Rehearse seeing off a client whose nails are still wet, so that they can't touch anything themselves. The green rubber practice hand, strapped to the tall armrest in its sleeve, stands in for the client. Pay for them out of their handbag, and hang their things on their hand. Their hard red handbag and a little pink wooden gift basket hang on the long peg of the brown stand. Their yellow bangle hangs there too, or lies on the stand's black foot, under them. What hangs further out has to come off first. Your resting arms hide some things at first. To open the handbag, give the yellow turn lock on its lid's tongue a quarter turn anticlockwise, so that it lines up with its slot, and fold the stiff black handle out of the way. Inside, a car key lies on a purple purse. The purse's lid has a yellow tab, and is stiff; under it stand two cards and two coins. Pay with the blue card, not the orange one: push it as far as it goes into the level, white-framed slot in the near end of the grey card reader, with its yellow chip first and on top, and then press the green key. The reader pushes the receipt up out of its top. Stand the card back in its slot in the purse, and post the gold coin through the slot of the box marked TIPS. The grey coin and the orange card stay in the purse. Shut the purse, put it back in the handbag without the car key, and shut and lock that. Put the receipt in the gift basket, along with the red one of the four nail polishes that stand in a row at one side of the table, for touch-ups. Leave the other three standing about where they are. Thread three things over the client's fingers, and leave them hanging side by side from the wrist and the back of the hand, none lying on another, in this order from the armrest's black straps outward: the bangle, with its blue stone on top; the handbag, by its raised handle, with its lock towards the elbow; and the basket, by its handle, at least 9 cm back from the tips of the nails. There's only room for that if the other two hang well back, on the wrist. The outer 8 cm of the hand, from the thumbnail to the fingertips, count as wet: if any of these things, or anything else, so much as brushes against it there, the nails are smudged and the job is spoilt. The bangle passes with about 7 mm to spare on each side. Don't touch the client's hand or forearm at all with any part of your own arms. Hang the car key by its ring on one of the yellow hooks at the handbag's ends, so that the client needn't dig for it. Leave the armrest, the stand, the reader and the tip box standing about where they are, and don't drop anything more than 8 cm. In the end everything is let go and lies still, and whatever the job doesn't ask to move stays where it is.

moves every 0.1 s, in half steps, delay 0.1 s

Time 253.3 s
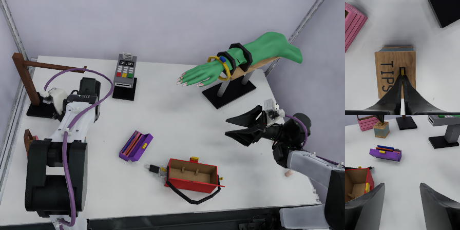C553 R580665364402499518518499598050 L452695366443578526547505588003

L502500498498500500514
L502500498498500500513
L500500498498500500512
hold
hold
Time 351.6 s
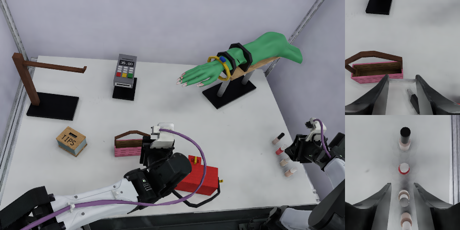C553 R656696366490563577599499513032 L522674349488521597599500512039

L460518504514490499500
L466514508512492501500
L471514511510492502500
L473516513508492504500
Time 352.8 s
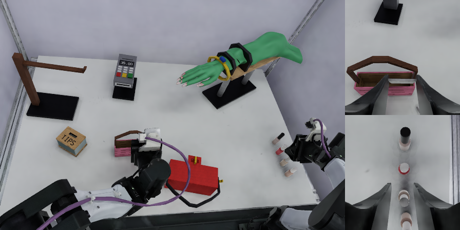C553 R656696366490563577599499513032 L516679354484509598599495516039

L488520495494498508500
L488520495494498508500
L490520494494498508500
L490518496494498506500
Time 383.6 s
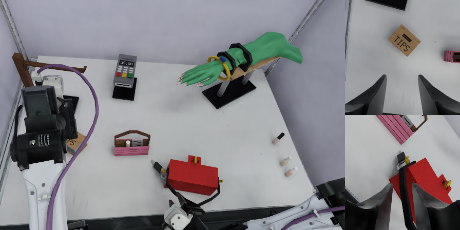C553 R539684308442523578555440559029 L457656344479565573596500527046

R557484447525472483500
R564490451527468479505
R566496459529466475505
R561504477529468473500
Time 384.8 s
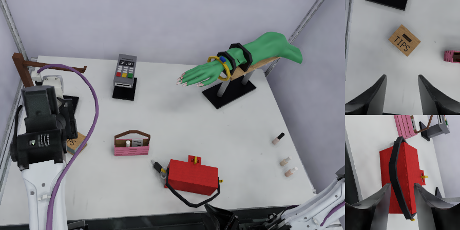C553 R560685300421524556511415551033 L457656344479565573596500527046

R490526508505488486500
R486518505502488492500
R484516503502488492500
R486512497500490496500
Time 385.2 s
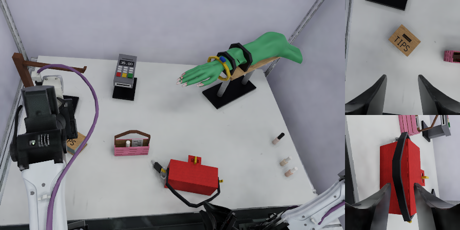C553 R560688304422527556505412548033 L457656344479565573596500527046

R488508493498490498500
R490508491498492498500
R492508492498492498500
R494508492498494498500
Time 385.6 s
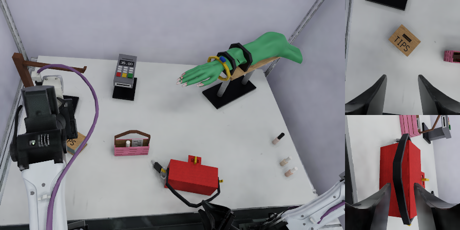C553 R560688304421527555504412548033 L457656344479565573596500527046

R494508492498494498500
R496508494
R496506496
R498504498
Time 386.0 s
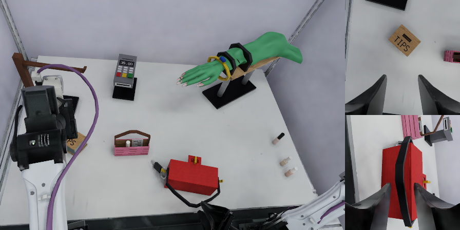C553 R559689303420528553502413549033 L457656344479565573596500527046

hold
hold
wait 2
R483504513500504500500
R463510526500506500500
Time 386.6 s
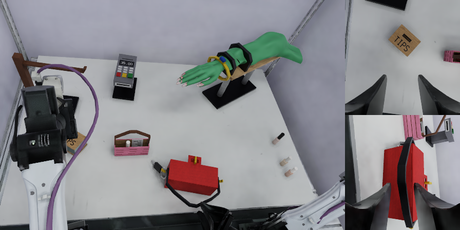C553 R559689303420528552501413549033 L457656344479565573596500527046

R462486538496506502500
R464456536492502504500
R473424527475496513500
R477410521463494518500
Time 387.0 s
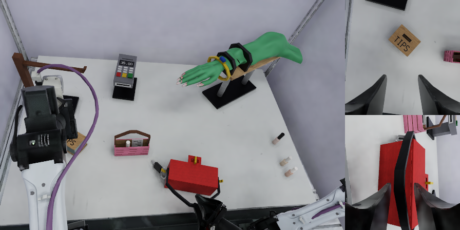C553 R555689311424531557503414551034 L457656344479565573596500527046

R487426521453492512500
R497452518448490505500
R501472516444488501500
R501478514442488501500
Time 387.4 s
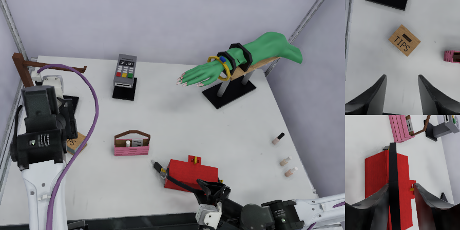C553 R554678317421534552511425566034 L457656344479565573596500527046

R503478514440488503500
R501474512438488505500
R499472512438486507500
R498472510436484509500
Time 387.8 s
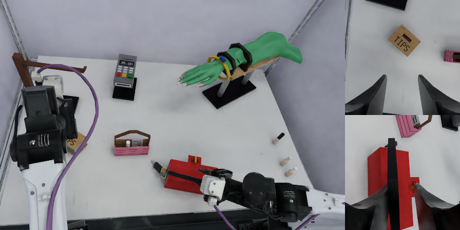C553 R556675324422545543513445582034 L457656344479565573596500527046

R496474508436484511500
R494478506436484511500
R492478504439482513500
R492478502443482513500
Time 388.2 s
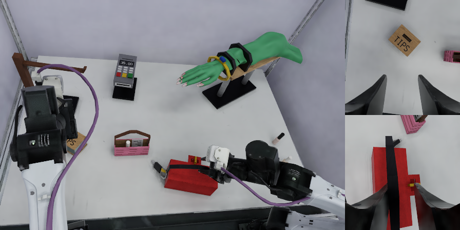C553 R557674332420553529517474595034 L457656344479565573596500527046

R492476494455484512500
R489474489461484512500
R489472489467486512500
R492472492469488512500
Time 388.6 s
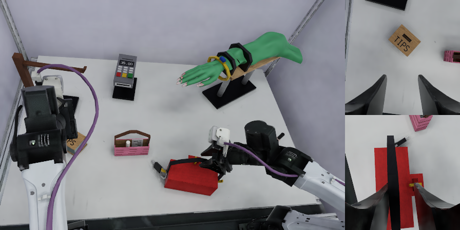C553 R557674335418555516514493599034 L457656344479565573596500527046

R494474492477492511500
R493464480490492508500
R491454470502492506500
R491454472504492506500
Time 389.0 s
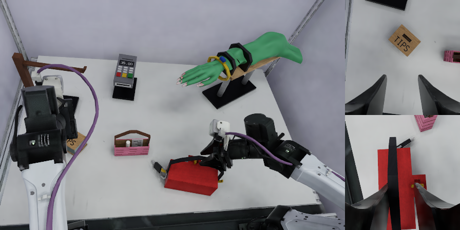C553 R558674336417555512514501599034 L457656344479565573596500527046

R491456478504494506500
R495464488
R498470492
R498472492
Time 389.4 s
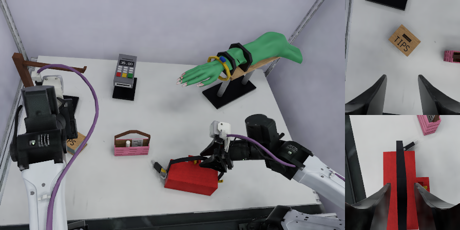C553 R557672334416554510512500599034 L457656344479565573596500527046

R498470492
R496472492
R498482492
R500494494
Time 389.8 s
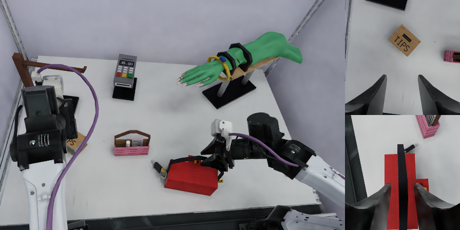C553 R556668334415552510511499599034 L457656344479565573596500527046

hold
R500504500
hold
hold
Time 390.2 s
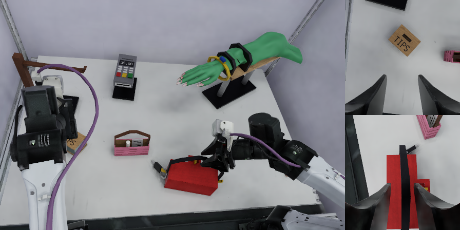C553 R557668333415552510512499599034 L457656344479565573596500527046

hold
R500502502500500500466
R500502502500500500466
R500502502500500500479
R500502502500500500489
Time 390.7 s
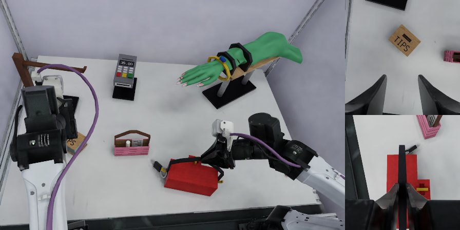C553 R557668333415552510512499599012 L457656344479565573596500527046

R500502502500500500489
R500502502500500500489
R500474502
R500446504
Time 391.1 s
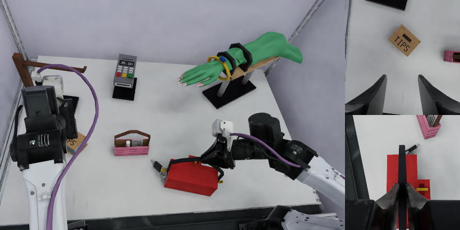C553 R557668333415552510512500599012 L457656344479565573596500527046

R500428532500506500490
R495414564502512504490
R492426586504516504490
R491442593502516504490
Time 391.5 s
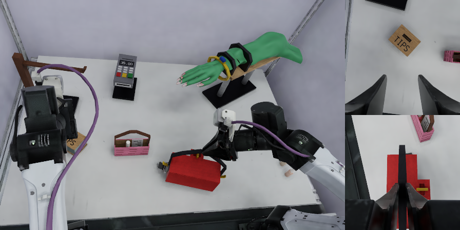C553 R556658340417554514517501599012 L457656344479565573596500527046

R488456573502512502490
R481460571502512504490
R478458575504514504490
R478456577506516506490
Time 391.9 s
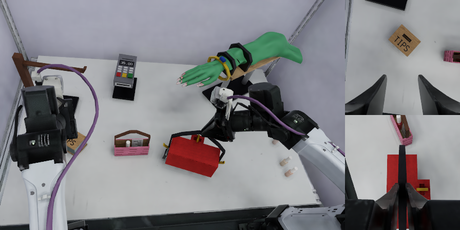C553 R554655350419555518523502597012 L457656344479565573596500527046

R472460583506520506490
R466464586508522508490
R464466580508520508490
R452466580508520510490
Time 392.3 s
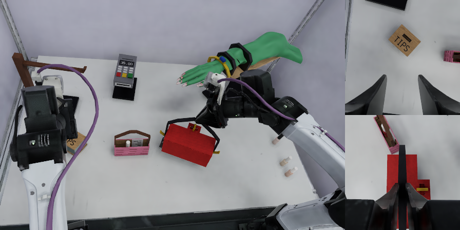C553 R549654362422557525532503595012 L457656344479565573596500527046

R440462583511520511490
R440458577511516513490
R427456572511514513490
R421454566511512513490
